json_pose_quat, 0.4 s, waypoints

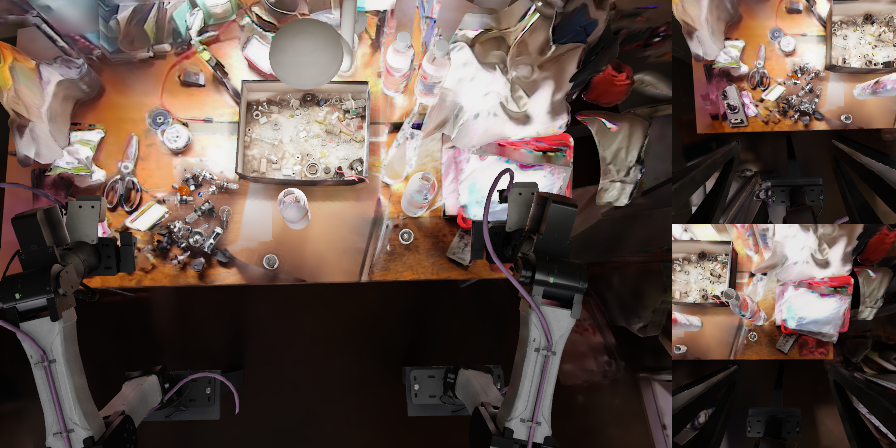R 283 -352 314, 47 0 -88, 1 -100 0, 90. L 273 352 310, 45 -1 -89, -2 -100 0, 90. Camera 83 -57 1254, 22 0 -97, -2 -100 0
{"right": {"position": [0.283, -0.352, 0.314], "rotation": [0.000, -0.970, -0.003, -0.245], "gripper": 0.090}, "left": {"position": [0.273, 0.352, 0.310], "rotation": [0.002, 0.973, -0.010, 0.231], "gripper": 0.090}}

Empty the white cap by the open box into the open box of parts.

{"left": {"position": [0.296, 0.331, 0.287], "rotation": [0.017, 0.966, -0.060, 0.252], "gripper": 0.052}}
